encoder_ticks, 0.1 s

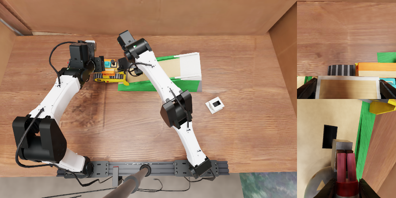R joints 32 142 143 -77 15 -72, 482 -3 132, 39 -8 -92, 90 23 36, 22. L joints -5 102 74 -18 -2 -2, 490 216 155, 70 -3 -71, -3 -100 1, 63. Camera 53 -33 850, 33 0 -95, -1 -100 0
2414,3659,3678,1174,2220,1230,22,1987,3212,2895,1846,2021,2022,63

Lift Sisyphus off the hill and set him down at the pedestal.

2421,3617,3674,1182,2245,1217,0,1972,3214,2895,1857,2026,2005,22
